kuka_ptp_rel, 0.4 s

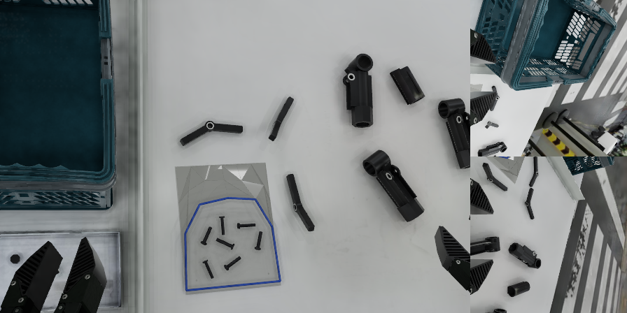R joints 31 -29 -8 -118 -18 17 19, 400 -282 151, 81 35 -48, 42 -91 3, 53. L joints 37 13 12 -140 52 39 7, 371 201 216, 84 -28 -47, -1 -87 50, 33. Camera 295 193 846, 26 -25 -93, -6 -97 24

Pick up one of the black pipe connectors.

R: PTP_REL {A1 -9.12, A2 -8.65, A3 3.96, A4 12.26, A5 -0.67, A6 3.44, A7 10.22}
R: GRIP(51.6)
L: PTP_REL {A1 -24.54, A2 9.67, A3 -1.06, A4 20.41, A5 56.58, A6 26.19, A7 56.04}
L: GRIP(29.8)
